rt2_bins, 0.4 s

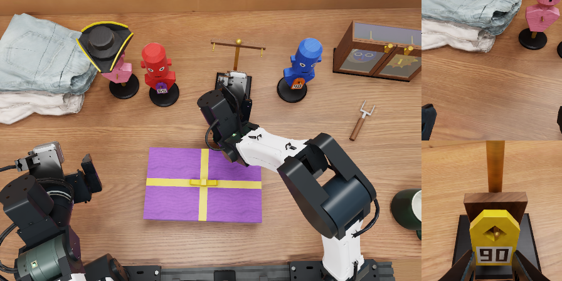R 456 -33 73, 85 -13 -50, -17 -98 -3, 27. L 233 321 201, 80 16 -58, 20 -98 1, 91. Camera 34 33 899, 33 -1 -94, -2 -100 0

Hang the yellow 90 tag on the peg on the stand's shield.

0 131 128 128 128 126 128 195 128 128 128 128 128 128 0
